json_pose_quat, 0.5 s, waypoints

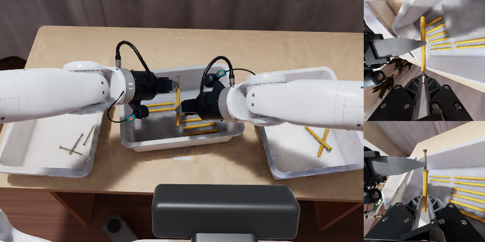R 446 43 128, 31 70 -64, 40 -71 -58, 7. L 500 54 171, 46 -70 -54, 41 71 -57, 3. Camera -10 32 835, 51 1 -86, 1 -100 0
{"right": {"position": [0.446, 0.043, 0.128], "rotation": [0.359, -0.896, -0.135, -0.225], "gripper": 0.007}, "left": {"position": [0.500, 0.054, 0.171], "rotation": [0.310, 0.105, 0.870, -0.368], "gripper": 0.003}}

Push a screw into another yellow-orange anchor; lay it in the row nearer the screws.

{"right": {"rotation": [0.358, -0.896, -0.135, -0.225], "gripper": 0.000}, "left": {"position": [0.493, 0.054, 0.165], "rotation": [0.308, 0.102, 0.872, -0.367], "gripper": 0.017}}
